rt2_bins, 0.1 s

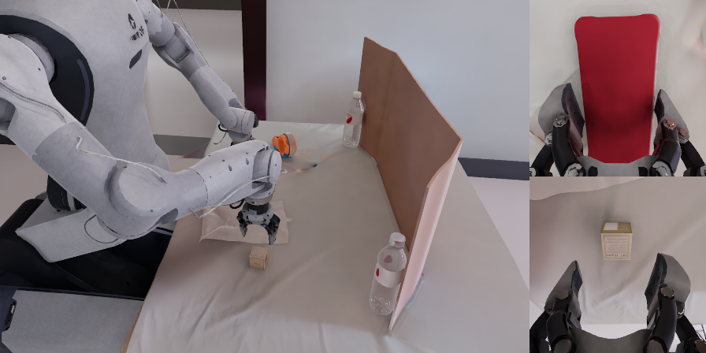R 389 -21 96, 0 9 -100, 100 -9 0, 74. L 269 484 20, 5 47 -88, 98 -17 -4, 84. Camera 507 -775 827, -11 81 -57, 99 14 0

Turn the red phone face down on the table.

0 128 128 128 128 128 128 104 128 128 127 128 128 128 167
